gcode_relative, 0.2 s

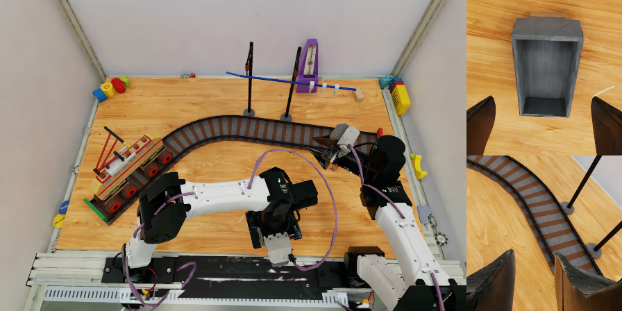R 285 -173 238, 59 81 -7, 79 -55 27, 30. L 119 -68 75, -15 -7 -99, -22 98 -3, 76. Camera -178 10 953, 51 3 -86, 2 -100 -2

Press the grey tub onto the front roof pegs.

T1 G91 G1 X-0.4 Y0.9 Z-2.0 A0.0 B0.2 C0.2 S30.5
T2 G91 G1 X0.0 Y0.0 Z0.0 A0.1 B0.2 C-0.1 S76.2
